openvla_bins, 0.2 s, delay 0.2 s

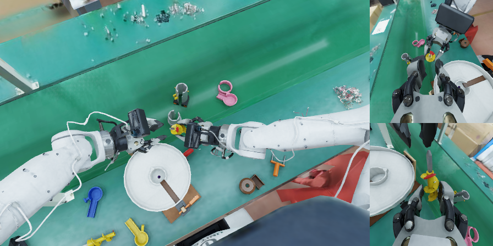R -20 22 749, -91 -12 39, 14 -99 3, 36. L -72 27 668, 85 -20 49, 32 93 -18, 22. Camera 910, 0 -33 -95

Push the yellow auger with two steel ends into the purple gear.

128 128 128 128 128 128 1 135 126 132 129 130 127 50
